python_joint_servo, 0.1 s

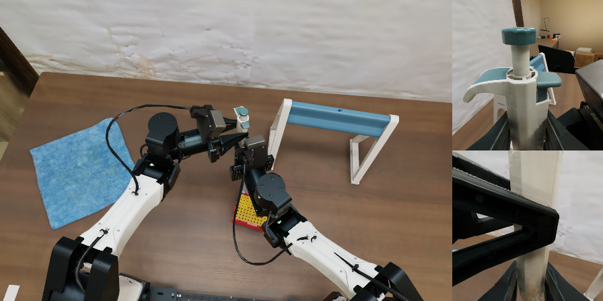R joints 41 86 44 42 19 0, 379 13 269, 92 38 -1, 38 -92 0, 25. L joints -14 87 57 29 54 3, 376 16 324, 38 -92 -1, -92 -38 -4, 31. Camera 21 32 918, 45 2 -89, 8 -100 2
right.servo_j([0.718, 1.501, 0.762, 0.729, 0.324, 0.007])
right.gripper.move(0.025)
left.servo_j([-0.240, 1.510, 0.996, 0.504, 0.941, 0.049])
left.gripper.move(0.031)

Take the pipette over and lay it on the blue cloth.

right.servo_j([0.723, 1.484, 0.754, 0.714, 0.329, 0.011])
right.gripper.move(0.046)
left.servo_j([-0.240, 1.510, 0.994, 0.502, 0.941, 0.044])
left.gripper.move(0.000)
